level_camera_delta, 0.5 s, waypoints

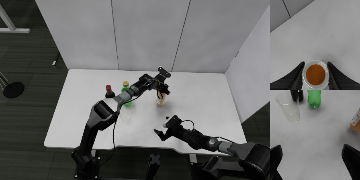R 140 888 378, -58 58 58, 71 0 70, 94. L 160 828 591, 48 77 42, 66 0 -75, 34. Camera 1024, -1 82 57, 100 1 0

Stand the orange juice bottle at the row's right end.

R500500500500500500501 L511520484500504500481
